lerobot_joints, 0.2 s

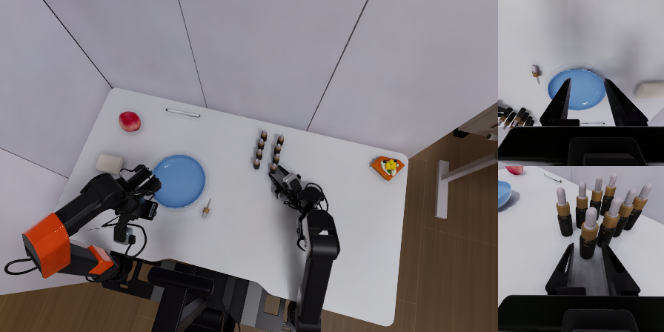R joints 11 131 -38 -82 37 -10, 446 -140 27, 64 74 -20, 76 -65 1, 40. L joints -33 94 -88 80 2 149, 194 218 144, 0 0 -100, 2 100 0, 50. Camera 131 -117 1021, 30 7 -95, 23 -97 0
{"right_j1.pos": 10.7, "right_j2.pos": 131.3, "right_j3.pos": -37.8, "right_j4.pos": -81.8, "right_j5.pos": 37.2, "right_j6.pos": -9.5, "right_grip.pos": 43, "left_j1.pos": -32.8, "left_j2.pos": 94.1, "left_j3.pos": -88.0, "left_j4.pos": 80.3, "left_j5.pos": 2.0, "left_j6.pos": 149.3, "left_grip.pos": 54}

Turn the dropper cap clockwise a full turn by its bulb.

{"right_j1.pos": 6.5, "right_j2.pos": 124.9, "right_j3.pos": -31.6, "right_j4.pos": -79.5, "right_j5.pos": 40.6, "right_j6.pos": -11.8, "right_grip.pos": 43, "left_j1.pos": -32.8, "left_j2.pos": 94.1, "left_j3.pos": -88.0, "left_j4.pos": 80.3, "left_j5.pos": 2.0, "left_j6.pos": 149.3, "left_grip.pos": 55}
